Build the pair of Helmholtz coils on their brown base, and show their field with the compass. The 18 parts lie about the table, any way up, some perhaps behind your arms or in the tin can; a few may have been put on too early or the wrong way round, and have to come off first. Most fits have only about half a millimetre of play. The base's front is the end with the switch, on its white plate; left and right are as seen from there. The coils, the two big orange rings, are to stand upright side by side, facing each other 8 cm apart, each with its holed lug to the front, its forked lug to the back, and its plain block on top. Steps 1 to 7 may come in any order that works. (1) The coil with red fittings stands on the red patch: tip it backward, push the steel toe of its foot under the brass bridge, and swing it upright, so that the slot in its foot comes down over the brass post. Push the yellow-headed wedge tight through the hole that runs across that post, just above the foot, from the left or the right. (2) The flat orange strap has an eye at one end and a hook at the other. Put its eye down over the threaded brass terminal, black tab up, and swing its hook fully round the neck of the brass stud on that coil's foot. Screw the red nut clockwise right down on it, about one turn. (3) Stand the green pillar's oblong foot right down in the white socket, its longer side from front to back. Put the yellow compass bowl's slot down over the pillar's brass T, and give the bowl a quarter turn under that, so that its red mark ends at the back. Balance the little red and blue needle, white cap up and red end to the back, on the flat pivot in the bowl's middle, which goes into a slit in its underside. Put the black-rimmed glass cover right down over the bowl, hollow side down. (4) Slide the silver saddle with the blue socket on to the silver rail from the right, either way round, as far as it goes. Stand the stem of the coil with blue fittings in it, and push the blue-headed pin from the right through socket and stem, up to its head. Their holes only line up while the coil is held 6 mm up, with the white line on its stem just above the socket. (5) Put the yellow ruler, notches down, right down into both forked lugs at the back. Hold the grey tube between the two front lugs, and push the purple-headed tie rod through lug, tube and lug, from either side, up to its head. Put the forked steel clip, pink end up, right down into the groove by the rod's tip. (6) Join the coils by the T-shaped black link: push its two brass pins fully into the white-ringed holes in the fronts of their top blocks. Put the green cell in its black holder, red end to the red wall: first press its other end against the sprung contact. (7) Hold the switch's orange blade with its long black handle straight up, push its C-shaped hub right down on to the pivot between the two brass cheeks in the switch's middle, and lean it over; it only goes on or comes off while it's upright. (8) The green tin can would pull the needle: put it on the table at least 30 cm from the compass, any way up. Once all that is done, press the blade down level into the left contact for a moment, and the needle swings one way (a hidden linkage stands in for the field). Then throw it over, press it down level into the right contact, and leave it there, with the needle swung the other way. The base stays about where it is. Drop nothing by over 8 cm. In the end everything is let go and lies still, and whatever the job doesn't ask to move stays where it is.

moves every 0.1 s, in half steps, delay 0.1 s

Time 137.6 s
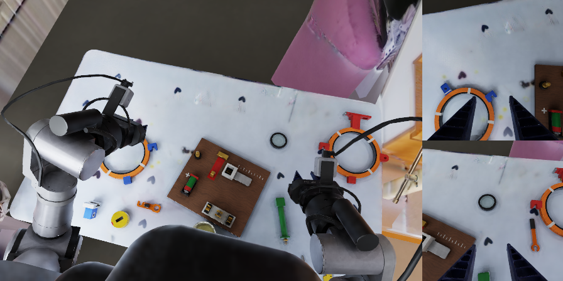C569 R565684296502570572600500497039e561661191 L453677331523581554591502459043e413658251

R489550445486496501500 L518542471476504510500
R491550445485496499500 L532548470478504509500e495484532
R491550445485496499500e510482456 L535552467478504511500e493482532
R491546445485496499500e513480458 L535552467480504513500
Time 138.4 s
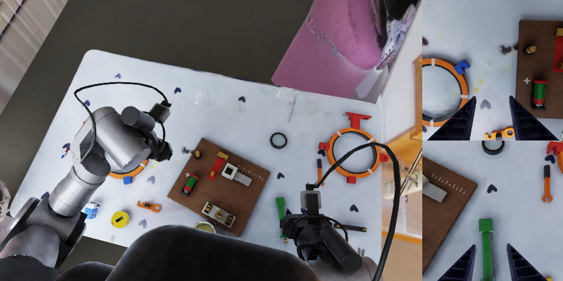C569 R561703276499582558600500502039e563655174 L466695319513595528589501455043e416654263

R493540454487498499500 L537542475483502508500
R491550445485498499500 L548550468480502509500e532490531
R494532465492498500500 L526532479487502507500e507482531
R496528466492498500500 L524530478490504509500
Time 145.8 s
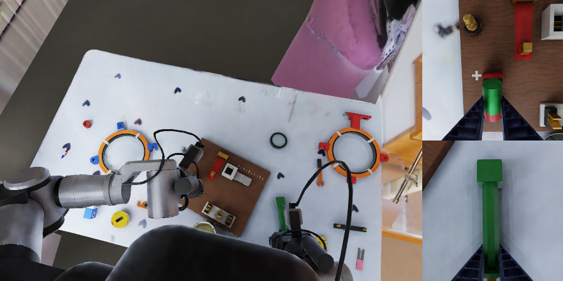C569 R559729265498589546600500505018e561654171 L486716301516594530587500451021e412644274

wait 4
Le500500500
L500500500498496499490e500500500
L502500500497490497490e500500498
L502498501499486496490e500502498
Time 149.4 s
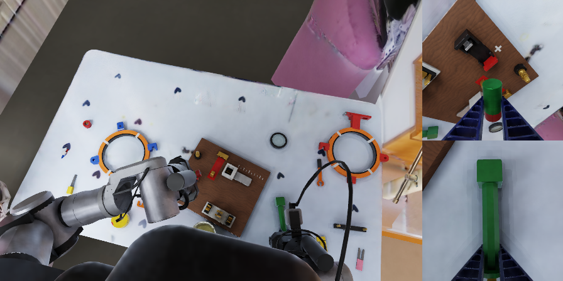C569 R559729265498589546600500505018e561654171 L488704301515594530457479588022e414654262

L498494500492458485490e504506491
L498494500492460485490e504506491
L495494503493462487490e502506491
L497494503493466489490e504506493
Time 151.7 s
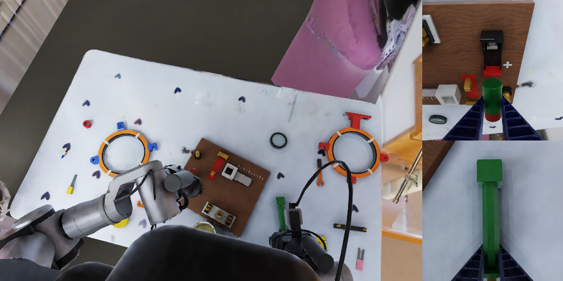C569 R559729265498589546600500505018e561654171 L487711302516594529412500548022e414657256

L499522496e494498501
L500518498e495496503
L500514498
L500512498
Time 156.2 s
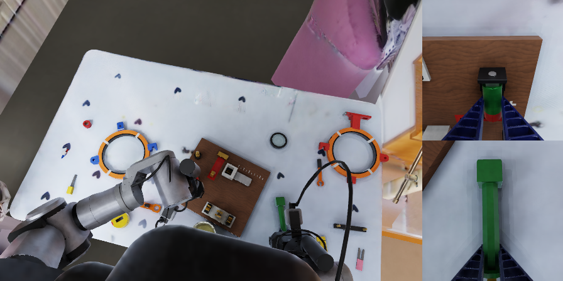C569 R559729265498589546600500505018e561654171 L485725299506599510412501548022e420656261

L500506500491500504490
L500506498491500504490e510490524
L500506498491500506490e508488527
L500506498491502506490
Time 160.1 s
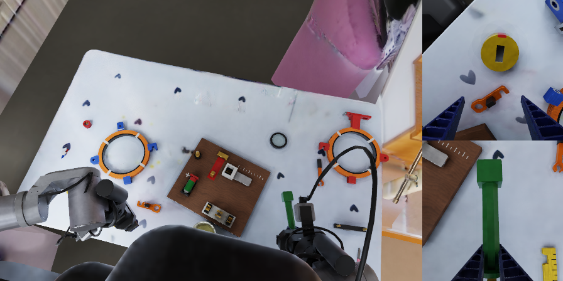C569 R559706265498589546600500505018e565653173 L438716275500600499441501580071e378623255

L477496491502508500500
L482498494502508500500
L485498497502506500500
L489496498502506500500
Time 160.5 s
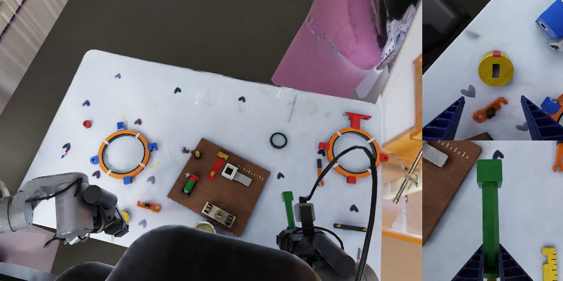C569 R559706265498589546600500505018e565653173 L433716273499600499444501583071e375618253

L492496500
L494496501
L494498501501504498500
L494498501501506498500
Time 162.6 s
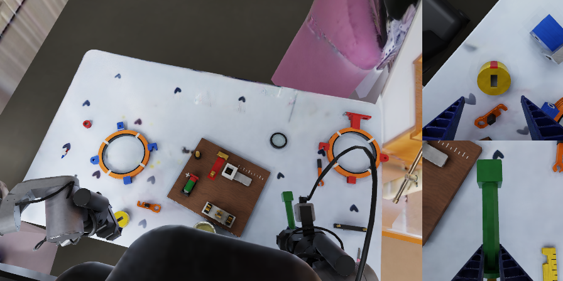C569 R559706265498589546600500505018e565653173 L430716272500600499447501585071e373614251

hold
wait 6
R499500502500500502490e503500503
R493502506499504506490e503502505
R488504511500508510490e504504509
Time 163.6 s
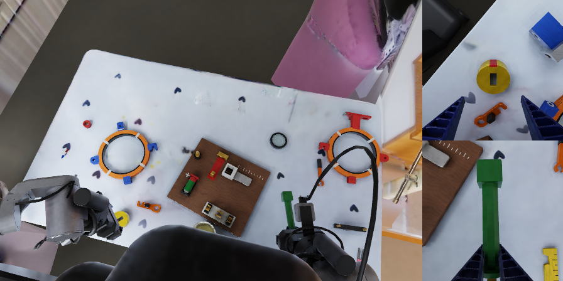C569 R558706265497589546600502503018e566653173 L430716272500600499448501585071e373614251

R479506515499510515490e507504513
R472508519501514520490e510504516
R464508523500518525490e512504518
R460508524497520530490e514506523
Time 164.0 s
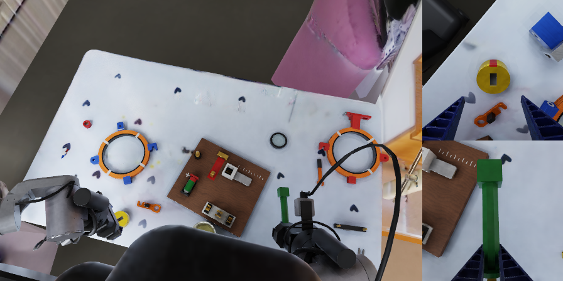C569 R552707269489588547598516492018e568654177 L430716272500600499448501585071e373614251

R457504529497522531490e515506527
R456504531496526534490e515506529
R450502532493528539490e516506533
R451498534489528540490e517506537
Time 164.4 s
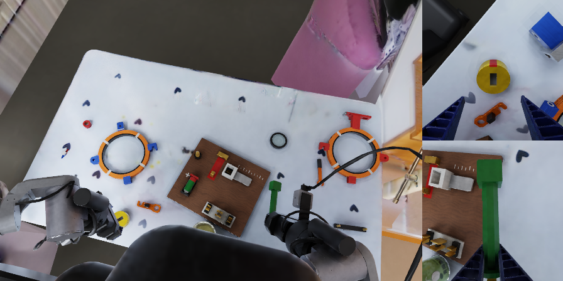C569 R542707275475584548587541473018e571655182 L430716272500600499448501585071e373614251

R451494534487530542490e520504540
R451490536483534543490e519502539
R453486536480536544490e518502541
R454480540480534546490e518500543
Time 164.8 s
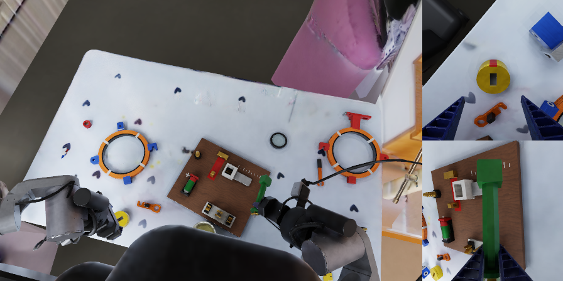C569 R532704283460580546561560448018e575656190 L430716272500600499448501585071e373614251

R457478537476534547490e518498541
R462476538474536545490e518496543
R464470539471536544490e518496543
R468468538469534544490e516494543
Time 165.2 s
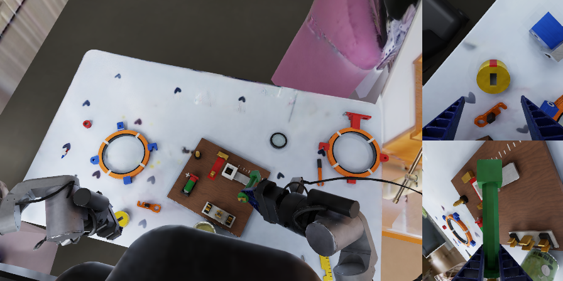C569 R523698290446572544521562424018e578655199 L430716272500600499448501585071e373614251

R473466541469532542490e515494544
R477466542468530540490e514492542
R481462542468530538490e513492538
R485464541470528536490e512490534
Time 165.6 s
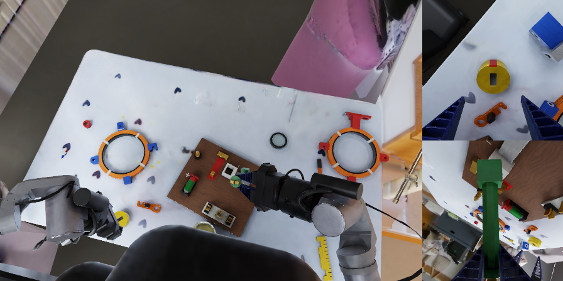C569 R518690299435563542485543411018e581654207 L430716272500600499448501585071e373614251

R488464538471526536490e512490532
R492466535472524531490e509490529
R496468534474520529490e508490527
R495470532477516526490e506492525
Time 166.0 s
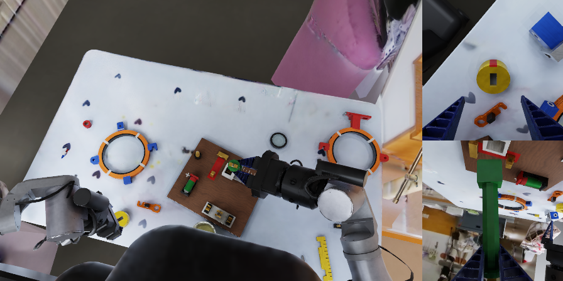C569 R515682306427555542461518409018e583652212 L430716272500600499448501585071e373614251

R498478527480516521490e505492519
R499482521483512516490e505494513
R499488515488508511490e505494511
R500492508494504508490e501496506
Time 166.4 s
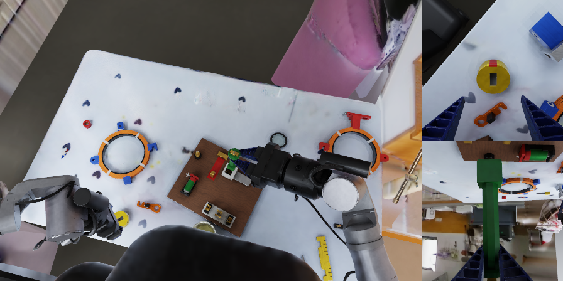C569 R515678311425551542452501412018e584651216 L430716272500600499448501585071e373614251

Re500500500
hold
hold
hold
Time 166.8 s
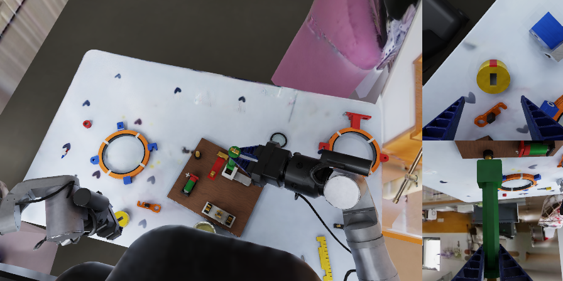C569 R515678311424550542452500412018e584651216 L430716272500600499448501585071e373614251

hold
R500524500
R500544502
R500550498
R500530498
R500524498500502498490
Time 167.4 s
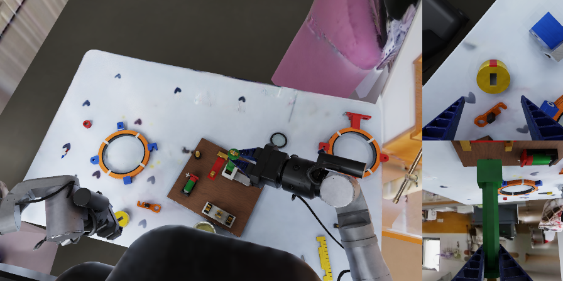C569 R515685311424550542452500412018e582652216 L430716272500600499448501585071e373614251

R500526498
R499528496
R501522498
R500518498
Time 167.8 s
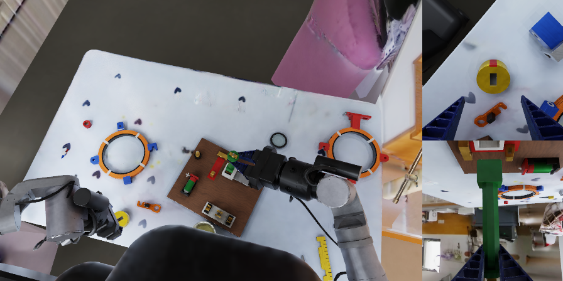C569 R515689311425550543451501413018e581653216 L430716272500600499448501585071e373614251

R499518496
R499516496
R501516498
R500516498
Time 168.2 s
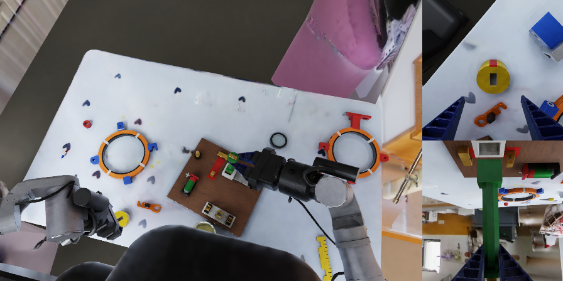C569 R515691311425550543451501413018e580653216 L430716272500600499448501585071e373614251

R500510498
R499504496
R500504498
R500504498
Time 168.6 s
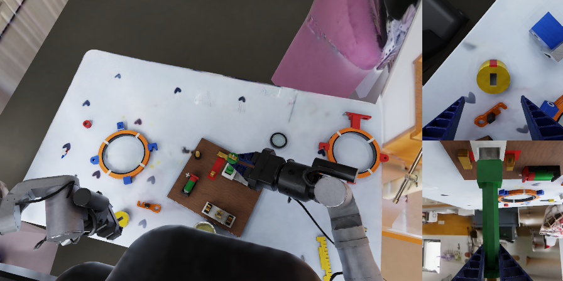C569 R515693311425550543451501413018e579654216 L430716272500600499448501585071e373614251

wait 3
R498504500500500502490
R497508505501500504490
R499508504
R503508503
R500508502
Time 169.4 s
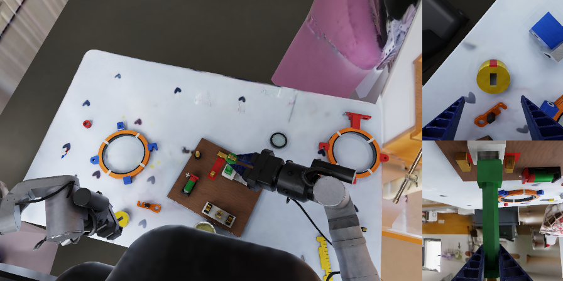C569 R515694311424549543451500413018e578654216 L430716272500600499448501585071e373614251

R500506502
R500504502
R500506502
R500506502
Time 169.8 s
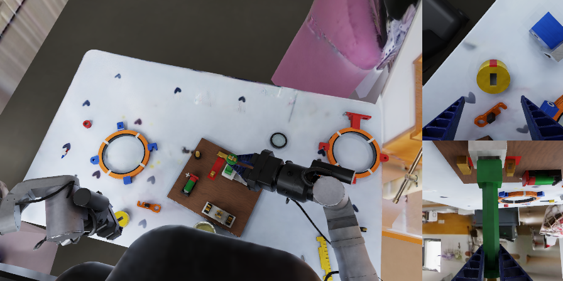C569 R515696311424549543451500413018e578655216 L430716272500600499448501585071e373614251

R500506502
R500506502
R500508502
R500512500
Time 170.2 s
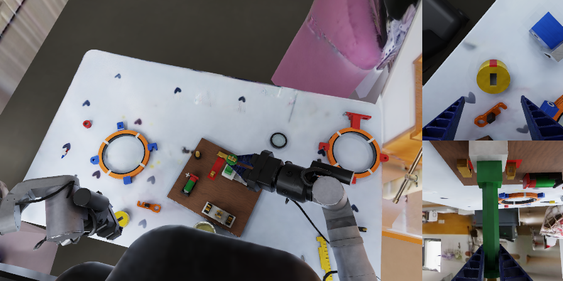C569 R515697312424549543451501413018e577655217 L430716272500600499448501585071e373614251

R500514500
R500512500
R500512500
R500514500
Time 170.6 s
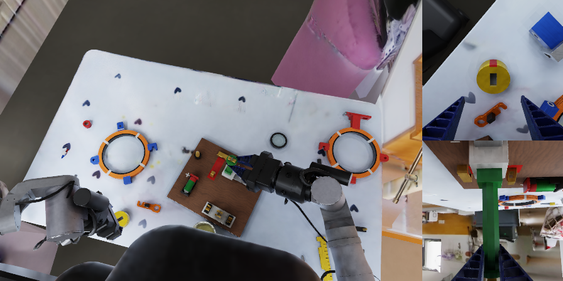C569 R515700312424549543451501413018e576656217 L430716272500600499448501585071e373614251

R500512500
R500512500
R500512500
R500512500
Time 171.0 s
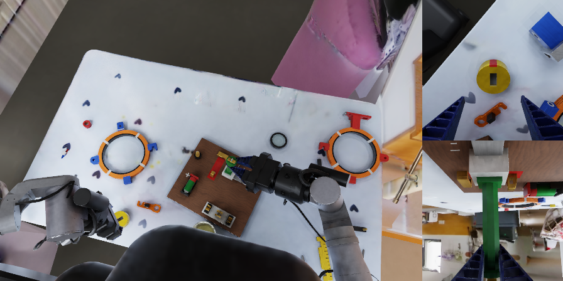C569 R515702312424549543451501413018e575656217 L430716272500600499448501585071e373614251

R500510500
R500508500
R500500500
R500500500500500500490
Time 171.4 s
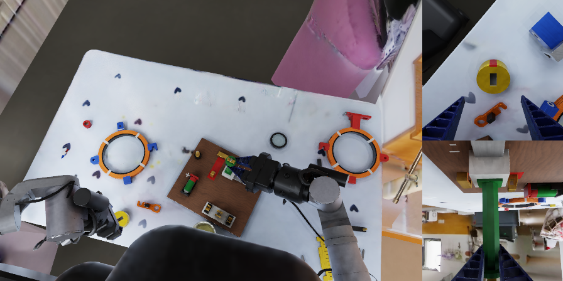C569 R514702312424548543451500413018e575656218 L430716272500600499448501585071e373614251

hold
hold
hold
hold
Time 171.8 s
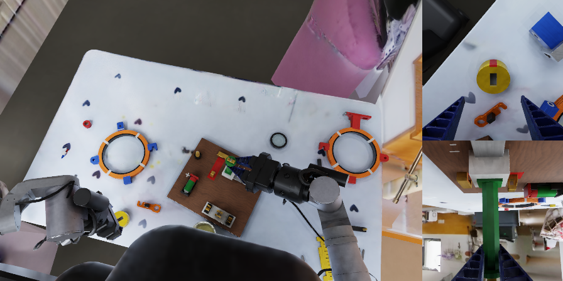C569 R514702312424548543451501413018e575656217 L430716272500600499448501585071e374615251

R500500500500500500514 L498524500
R500500500500500500514 L498548500
R517492492500500500512 L495552497
R529484485 L495540497
R533482484 L495530497
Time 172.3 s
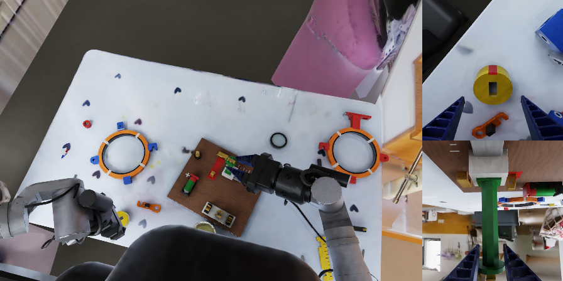C569 R517701311424548543451501413030e576656216 L430724272500600500448501585071e375620250

R516488490 L498518499
R512492491 L498512499
R514490490 L498512500
R517490492 L498512500
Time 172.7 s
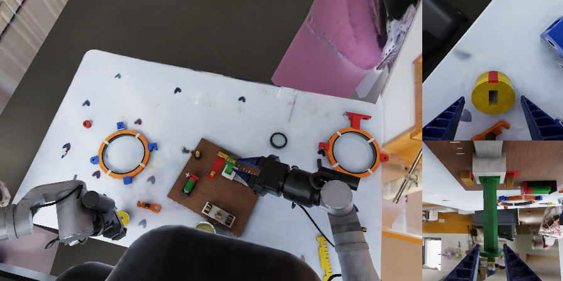C569 R520699309424548543451501413030e579655214 L430727272500600499447501585071e375622249

R513492493 L498510500
R511494493 L498508500
R511494493 L498508500
R509492494 L498508500
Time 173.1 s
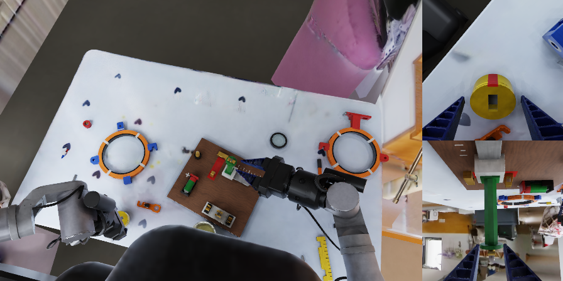C569 R523697307424548543451501413030e580654212 L430729272500600499447501585071e376623249

R509494494 L498508500
R507496496 L498506500
R506498499 L500502500502500500460
L500502500502500500460
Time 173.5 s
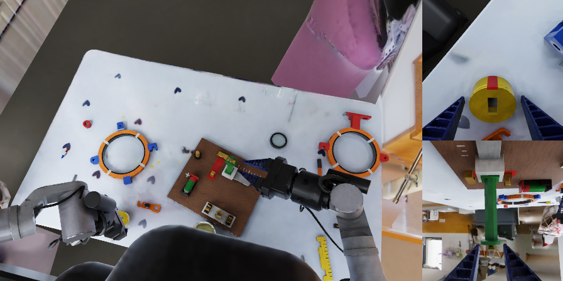C569 R524697307424548543451500413030e581654212 L430730272500600500448500585058e376624249

L499500496500500500460
L500500498500500500460
L500500498500500500460
L498502499500500500460
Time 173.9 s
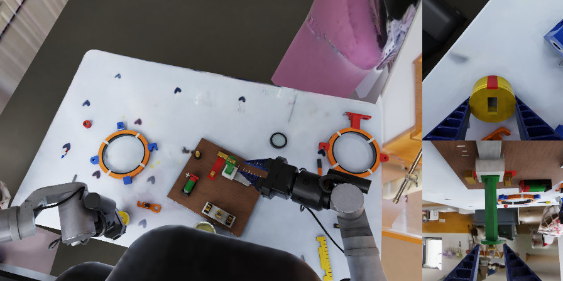C569 R524697307424548543451500413030e581654212 L430730272500600500448500585052e376624249

hold
hold
hold
hold
R509488494506498499534 L504472499
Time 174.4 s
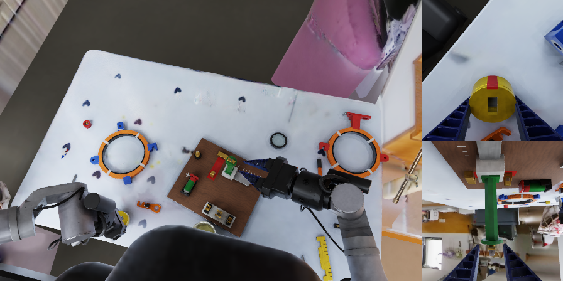C569 R524696307424548543451501413030e581653211 L430730272501600500448500585052e376622249

R520476487514496497534 L510442498500500498490
R518482490510496498521 L515448503
R518482488510496500500 L533462500501502487490
R521474487516496498500 L554462495501500479490
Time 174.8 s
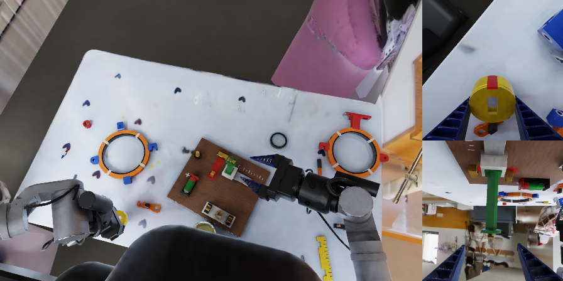C569 R527692304423545544454509411064e583653208 L433721272504600500448502585052e374617250

R527474485516496496500 L560458494501500477490
R523474484516494496500 L562462493500500475490
R523474484516494498500 L567464494500502475490
R523474482516494498500 L566464493500502475490
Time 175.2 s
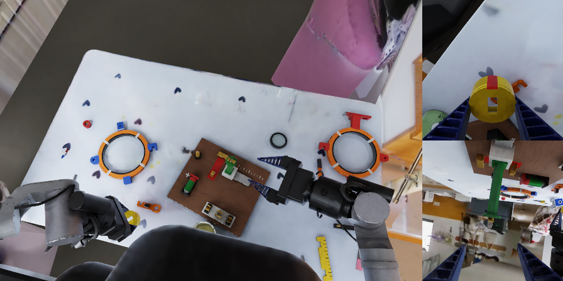C569 R532686301422541546458521411064e585651205 L446713270521598500449511586052e373614250

R523476482516496496500 L567464494500500475490
R521478483516496496500 L564464493500500475490
R519478483516494498500 L567464494500502475490
R517480484516494498500 L566464493500502475490
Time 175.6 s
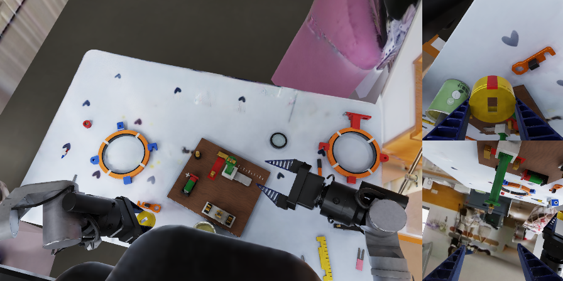C569 R536681298420537548463532413064e586651201 L459706269538593500453519586052e373614249

R518482481516496498500 L568464494502500475490
R516484482516496496500 L566464493500500475490
R514484482516494496500 L566464493500502475490
R512484481516494498500 L568464494502502475490
